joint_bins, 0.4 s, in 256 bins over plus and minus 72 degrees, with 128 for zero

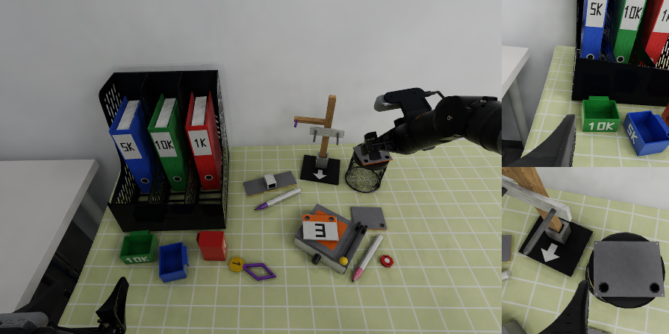R joints 5 104 -76 6 31 -10, 470 -248 149, 57 10 -82, 19 -98 1, 86. L joints -1 -2 1 -5 23 -2, 172 294 156, 96 -2 -29, 0 -100 9, 100. Camera 23 24 591, 67 4 -74, 0 -100 -5

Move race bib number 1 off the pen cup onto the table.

129 136 125 129 123 128 220 128 128 128 128 128 128 255
